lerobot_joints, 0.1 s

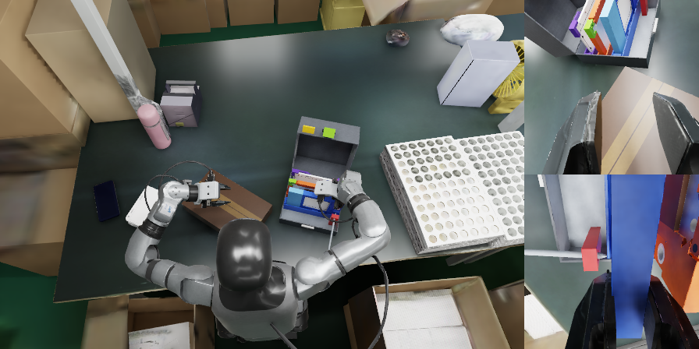R joints -93 -84 98 4 32 31 62, 277 -281 126, 3 2 -100, 95 -30 2, 17. L joints -54 75 -22 -15 -41 24 -65, 278 78 237, 15 -82 -55, -95 2 -30, 36. Camera -131 -30 1120, 47 0 -88, -5 -100 -2
{"right_j1.pos": -93.4, "right_j2.pos": -83.6, "right_j3.pos": 97.8, "right_j4.pos": 3.6, "right_j5.pos": 31.9, "right_j6.pos": 31.3, "right_j7.pos": 62.3, "right_grip.pos": 21, "left_j1.pos": -53.8, "left_j2.pos": 74.7, "left_j3.pos": -22.3, "left_j4.pos": -15.5, "left_j5.pos": -41.3, "left_j6.pos": 24.4, "left_j7.pos": -64.6, "left_grip.pos": 46}

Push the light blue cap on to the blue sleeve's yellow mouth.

{"right_j1.pos": -92.4, "right_j2.pos": -82.7, "right_j3.pos": 97.9, "right_j4.pos": 3.6, "right_j5.pos": 32.0, "right_j6.pos": 31.8, "right_j7.pos": 61.0, "right_grip.pos": 0, "left_j1.pos": -53.8, "left_j2.pos": 74.7, "left_j3.pos": -22.3, "left_j4.pos": -15.5, "left_j5.pos": -41.3, "left_j6.pos": 24.4, "left_j7.pos": -64.6, "left_grip.pos": 46}
